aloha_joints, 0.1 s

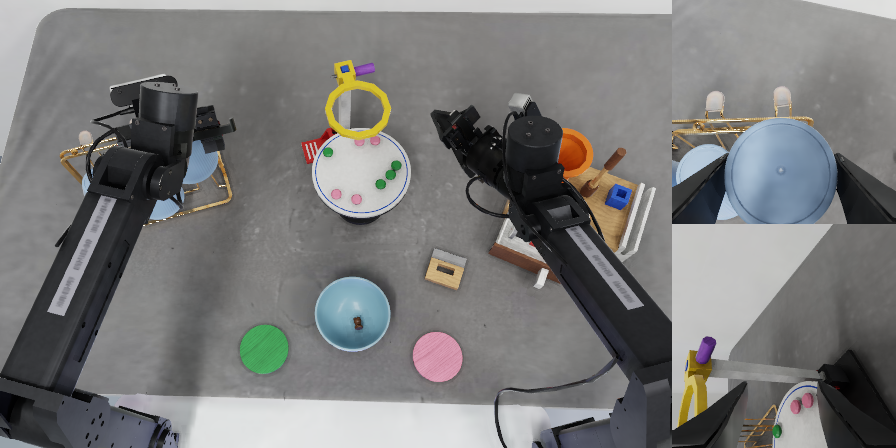R joints 16 91 65 3 -18 62, 458 -126 222, 76 52 -40, -11 -51 -86, 41. L joints -13 91 90 -46 -21 -21, 430 260 251, 68 20 -71, 28 -96 0, 61. Camera -2 2 976, 37 3 -93, 2 -100 -2
[-0.221, 1.595, 1.566, -0.805, -0.358, -0.375, 0.67, 0.271, 1.581, 1.132, 0.054, -0.311, 1.073, 0.45]

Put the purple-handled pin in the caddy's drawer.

[-0.221, 1.595, 1.566, -0.805, -0.358, -0.375, 0.21, 0.240, 1.687, 1.183, 0.200, -0.509, 1.165, 0.46]
